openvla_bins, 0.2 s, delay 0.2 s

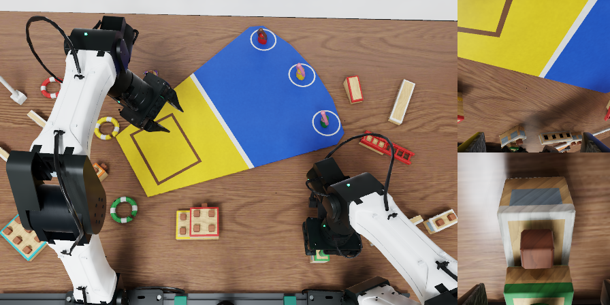R 201 208 829, -4 58 81, 100 2 4, 60. L -118 -70 803, 52 37 77, 55 -83 3, 48. Camera 893, 3 -36 -93

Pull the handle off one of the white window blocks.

128 128 128 128 128 128 150 128 128 128 128 128 128 121
